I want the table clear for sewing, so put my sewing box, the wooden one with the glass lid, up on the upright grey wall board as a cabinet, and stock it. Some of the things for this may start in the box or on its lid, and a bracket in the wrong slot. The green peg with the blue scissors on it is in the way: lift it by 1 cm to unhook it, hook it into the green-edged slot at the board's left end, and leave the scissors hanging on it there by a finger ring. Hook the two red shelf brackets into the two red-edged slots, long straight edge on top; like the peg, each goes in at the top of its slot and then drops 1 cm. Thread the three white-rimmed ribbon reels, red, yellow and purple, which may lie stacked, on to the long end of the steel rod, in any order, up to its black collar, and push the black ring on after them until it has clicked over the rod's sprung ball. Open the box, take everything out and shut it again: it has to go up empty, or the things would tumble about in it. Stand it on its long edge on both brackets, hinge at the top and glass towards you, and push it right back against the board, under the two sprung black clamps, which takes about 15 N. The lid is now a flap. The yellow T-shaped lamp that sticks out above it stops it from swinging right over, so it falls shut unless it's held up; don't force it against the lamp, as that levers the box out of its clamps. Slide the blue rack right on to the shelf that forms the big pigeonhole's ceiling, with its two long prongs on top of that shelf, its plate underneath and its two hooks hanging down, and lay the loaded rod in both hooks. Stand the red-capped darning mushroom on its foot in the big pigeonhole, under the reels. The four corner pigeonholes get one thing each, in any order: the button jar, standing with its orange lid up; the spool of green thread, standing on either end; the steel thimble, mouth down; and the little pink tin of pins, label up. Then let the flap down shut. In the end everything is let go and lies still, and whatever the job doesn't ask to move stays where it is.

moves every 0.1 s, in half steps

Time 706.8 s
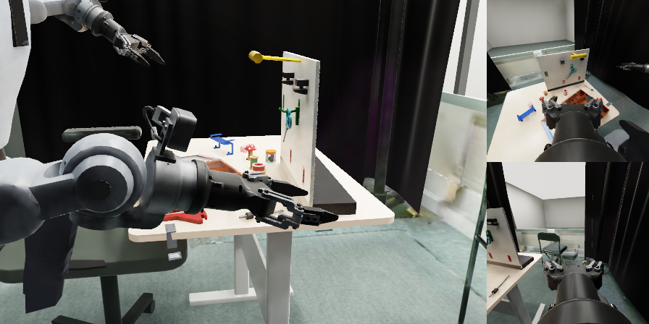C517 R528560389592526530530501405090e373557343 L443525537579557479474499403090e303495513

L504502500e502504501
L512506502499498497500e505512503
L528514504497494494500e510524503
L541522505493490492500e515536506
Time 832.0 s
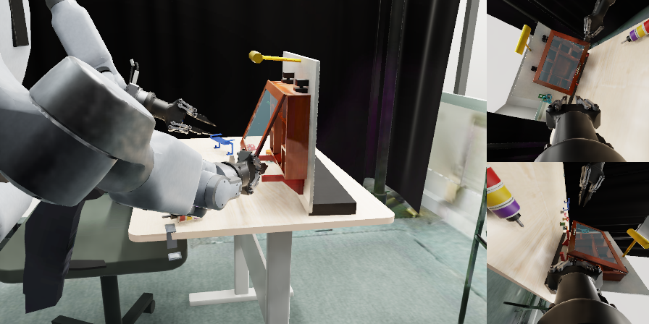C517 R512575484547513588506401512000e460523339 L478568537593536500468584456026e366463555

R455480497 L497534590455460486500
R446468497 L496536588455460486500
R439458497 L497532586456462484500
R438446499 L497532586455462486500
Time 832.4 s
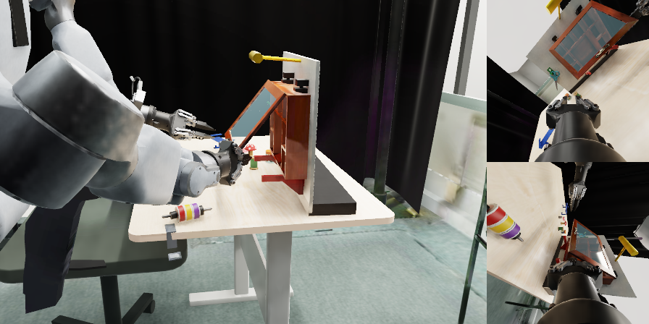C517 R502569483547514587507401512000e459521335 L477575554594529516494564424026e363476556

R440438500 L499530587455462486500
R446428501 L500528585454462483505
R451424502 L498530584454460483505
R461418500e492492477 L500528585456460484505
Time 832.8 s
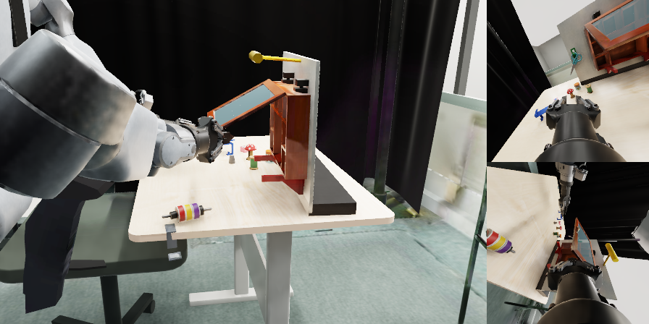C517 R492556482546514587507401513000e459518330 L476582571590527534524534409030e361485555

R469416501e491494479 L502526582456462484500
R481412501 L502522584454462483500
R489408503 L501522586454462483500
R501406503 L504508553476478489500
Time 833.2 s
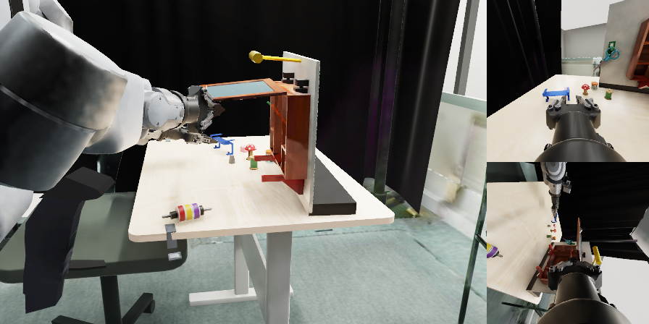C517 R488540482546515588508401513000e459515327 L476588587582532547549501413031e360492553

R508406502e502486492 L505496519496494495500
R518414501e500494493 L503496502
R524420502 L503496502
R527434502 L502496501
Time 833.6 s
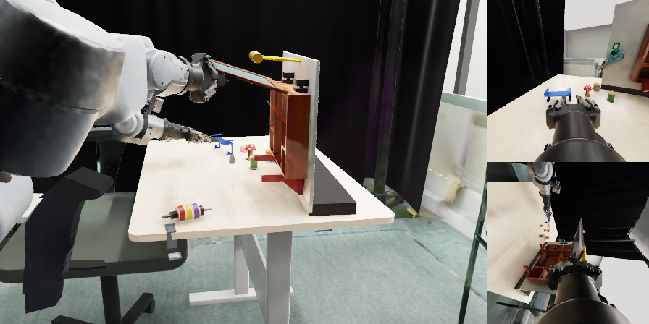C517 R491525483546514588508401512000e460512327 L476588588582531548550500414031e360493553

R528440500 L502498501
R525456501e502498501
R525462501e499506502
R516478500
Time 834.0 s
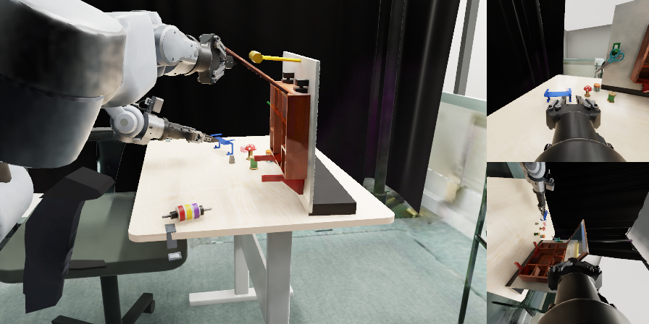C517 R495517483546514588507401512000e461511327 L476588588582531548550500414031e360493553

R509492501 Le490506497
R504500500 Le490506497
R504500500
R504500500
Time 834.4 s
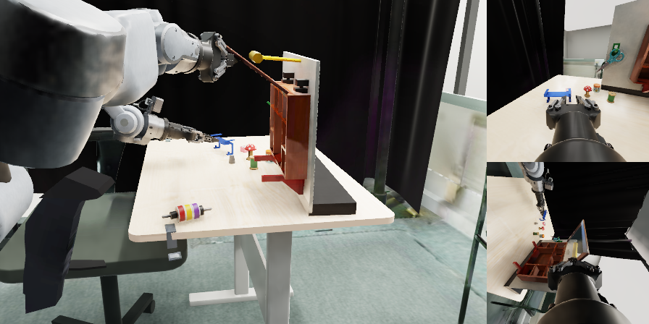C517 R495517483546513588507401512000e461511327 L477588588582531548550500414031e359493553

R504500500
R504500500
hold
hold
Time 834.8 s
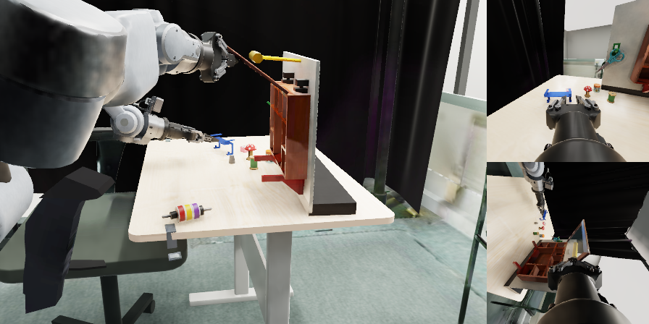C517 R496517483546514588507401512000e461511327 L477588588582531548550500414031e359494553

hold
hold
L516506512
L531510522
L540508530500500500495
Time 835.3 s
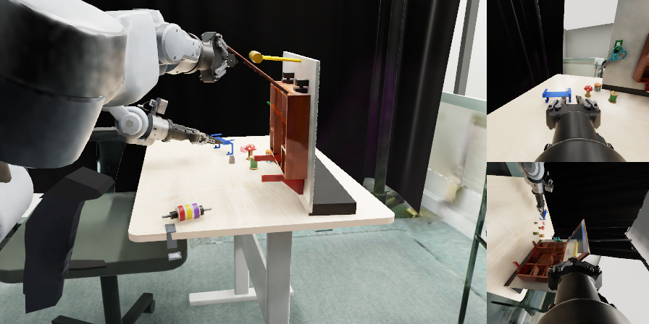C517 R496517483546513588507401512000e461511327 L480590590582532547550500413031e359497552

L541506533501500498495
L527502522501500498470
L509498512501498498473
L502496504500500500484
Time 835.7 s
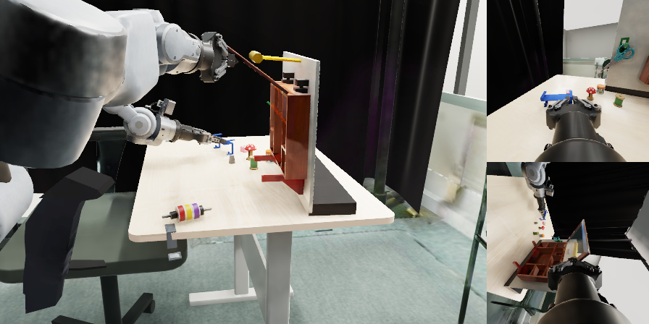C517 R496517483546513588507401512000e461511327 L484591593582531547550500413010e360502550

L502498501500500500491
L502498501500500500491e495506497
L502498501500500500491
hold
